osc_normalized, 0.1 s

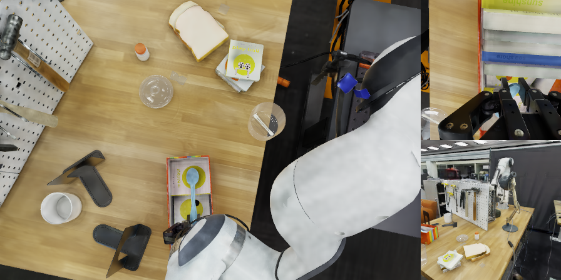R 482 372 87, 8 -32 -94, 95 31 -3, 19. Camera 455 297 1063, 3 -13 -99, -98 -21 0

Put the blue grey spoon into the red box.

[0.002, 0.000, -0.018, 0.004, 0.000, 0.003, 0.99]
